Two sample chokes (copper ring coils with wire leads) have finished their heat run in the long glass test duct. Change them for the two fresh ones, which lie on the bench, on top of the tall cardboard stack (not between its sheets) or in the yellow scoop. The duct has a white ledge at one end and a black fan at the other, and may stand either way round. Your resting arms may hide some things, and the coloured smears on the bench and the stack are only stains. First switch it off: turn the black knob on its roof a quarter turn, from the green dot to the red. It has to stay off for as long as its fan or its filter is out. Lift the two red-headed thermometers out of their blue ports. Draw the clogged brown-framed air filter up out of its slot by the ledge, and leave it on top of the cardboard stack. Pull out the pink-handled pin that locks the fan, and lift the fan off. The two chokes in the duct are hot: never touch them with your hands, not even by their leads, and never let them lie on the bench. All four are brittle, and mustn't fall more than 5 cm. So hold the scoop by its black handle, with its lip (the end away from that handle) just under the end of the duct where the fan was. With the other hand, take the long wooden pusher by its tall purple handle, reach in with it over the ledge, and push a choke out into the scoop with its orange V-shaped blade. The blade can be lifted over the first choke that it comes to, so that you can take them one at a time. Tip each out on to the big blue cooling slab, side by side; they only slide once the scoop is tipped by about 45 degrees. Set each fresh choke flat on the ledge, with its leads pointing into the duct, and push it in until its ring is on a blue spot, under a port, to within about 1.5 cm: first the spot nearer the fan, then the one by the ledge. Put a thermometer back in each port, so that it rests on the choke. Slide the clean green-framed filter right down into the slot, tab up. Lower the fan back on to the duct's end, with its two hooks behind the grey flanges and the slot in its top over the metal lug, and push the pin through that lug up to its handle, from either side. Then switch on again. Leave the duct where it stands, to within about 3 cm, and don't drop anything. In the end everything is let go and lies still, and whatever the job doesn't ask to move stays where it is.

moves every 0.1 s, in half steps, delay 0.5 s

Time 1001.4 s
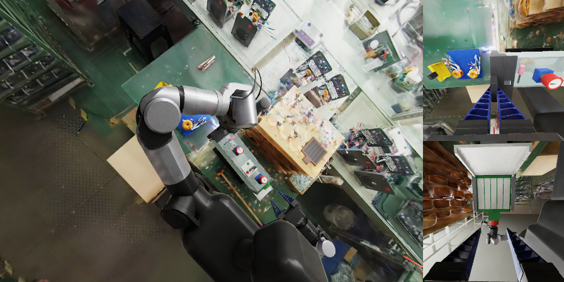C579 R610699206439524576422500437060e620670100 L542692290500600500563500423014e483603281

L496512499
L498512501
L498514501
L498512501
L498512501
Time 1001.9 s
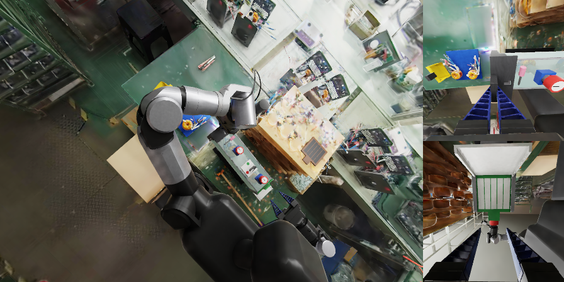C579 R610699206439524576422500437060e620670100 L542695290500600500563500422014e484603281

L501512502
L500512500
L500512500
L501512502
L501512502
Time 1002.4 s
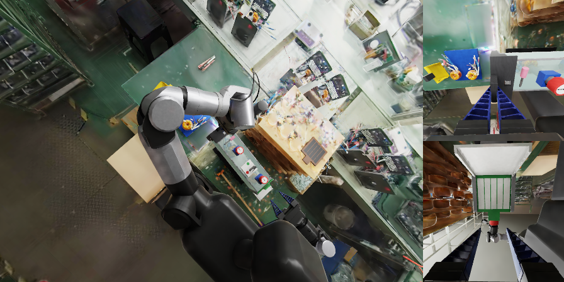C579 R610699206439524576422500437060e620670100 L542698289500600500563500422014e484603281

L500512500
L500508500
L500508500
L500510500
L500510500
